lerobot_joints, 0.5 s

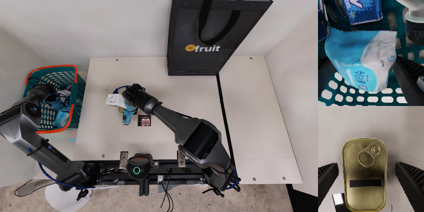R joints 48 124 -99 11 56 -36, 292 115 177, 5 30 -95, 99 -16 0, 93. L joints 28 137 -89 22 55 34, 311 551 36, -25 21 -95, -34 -93 -12, 93. Camera 112 -43 812, 30 0 -95, -1 -100 0
{"right_j1.pos": 48.4, "right_j2.pos": 123.8, "right_j3.pos": -99.0, "right_j4.pos": 10.8, "right_j5.pos": 55.6, "right_j6.pos": -35.5, "right_grip.pos": 100, "left_j1.pos": 28.4, "left_j2.pos": 136.5, "left_j3.pos": -88.8, "left_j4.pos": 21.6, "left_j5.pos": 55.0, "left_j6.pos": 34.1, "left_grip.pos": 99}

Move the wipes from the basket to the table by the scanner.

{"right_j1.pos": 48.5, "right_j2.pos": 123.6, "right_j3.pos": -98.2, "right_j4.pos": 10.8, "right_j5.pos": 55.3, "right_j6.pos": -35.5, "right_grip.pos": 100, "left_j1.pos": 28.6, "left_j2.pos": 136.8, "left_j3.pos": -89.1, "left_j4.pos": 21.5, "left_j5.pos": 55.4, "left_j6.pos": 34.0, "left_grip.pos": 100}
